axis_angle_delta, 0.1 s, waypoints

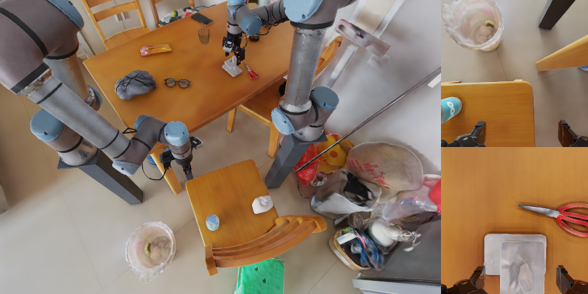R 431 -230 71, 0 1 -100, -85 -52 0, 87. L -124 54 -45, 1 0 -100, 98 20 1, 87. Camera -532 -44 855, 49 -6 -87, -12 -99 0

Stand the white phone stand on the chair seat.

right position: -0.2 -0.1 -2.2; rotation: -0.04 0.14 0.99 0.5; gripper: 4.7
left position: 0.0 -0.1 0.0; rotation: -0.93 0.37 0.02 0.1
